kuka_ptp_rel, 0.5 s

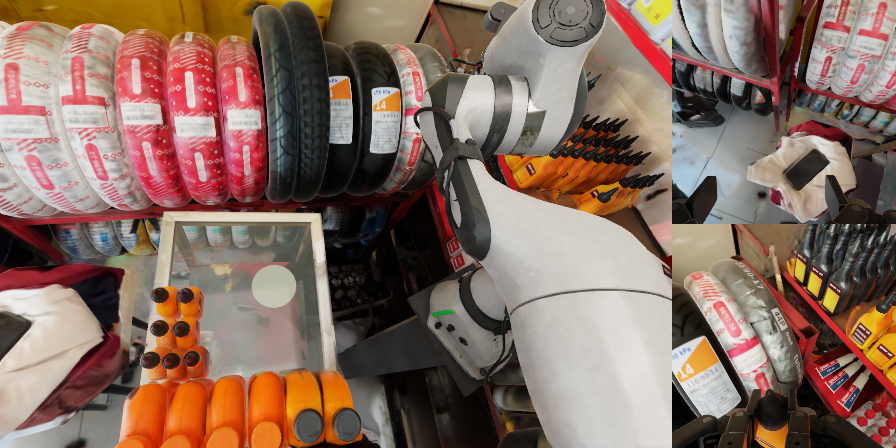R joints -47 -79 55 -168 36 133 21, 358 -590 502, 37 -58 -73, -79 -61 8, 25. L joints 4 -63 8 -159 3 123 7, 347 548 569, 46 -2 -89, 1 -100 3, 90. Camera 57 6 876, 33 -40 -86, -46 -86 23

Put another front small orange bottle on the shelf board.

R: PTP_REL {A1 -7.45, A2 -2.00, A3 2.62, A4 0.20, A5 -2.32, A6 -4.21, A7 8.34}
R: GRIP(0.1)
L: GRIP(89.6)
